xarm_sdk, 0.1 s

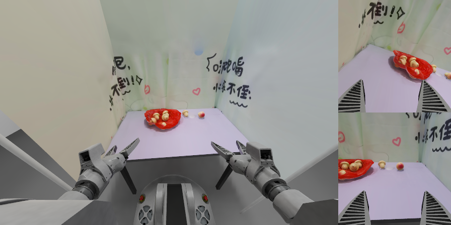R 217 -255 177, 93 2 -36, 2 -100 2, 119. L 214 248 178, 93 -3 -35, 9 -94 32, 119. Base. Camera -116 28 583, 84 1 -55, 0 -100 -1
right.set_servo_cartesian([216.6, -255.1, 176.6, 177.2, -69.1, 3.9])
right.set_gripper_position(843)
left.set_servo_cartesian([213.6, 248.3, 178.1, 137.4, -61.3, 44.5])
left.set_gripper_position(844)
base.move(0.0, 0.0, 0.0)

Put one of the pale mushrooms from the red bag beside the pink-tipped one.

right.set_servo_cartesian([216.7, -255.1, 176.5, 177.2, -69.1, 3.9])
left.set_servo_cartesian([213.7, 248.3, 178.1, 137.4, -61.3, 44.5])
left.set_gripper_position(843)
base.move(9.3, 2.9, 0.0)
